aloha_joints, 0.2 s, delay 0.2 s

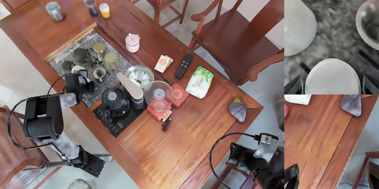R joints 8 75 83 -63 0 0, 320 -261 275, 56 9 -82, 15 -99 -1, 82. L joints 32 110 44 16 5 6, 363 523 -10, 59 27 -76, 42 -91 0, 69. Camera 150 60 896, 30 14 -94, 43 -90 0
[0.563, 1.919, 0.774, 0.271, 0.086, 0.105, 0.71, 0.146, 1.308, 1.449, -1.105, -0.005, 0.003, 0.83]

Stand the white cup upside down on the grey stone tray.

[0.562, 1.679, 0.782, -0.001, 0.080, 0.111, 0.72, 0.146, 1.308, 1.449, -1.103, -0.005, 0.004, 0.84]
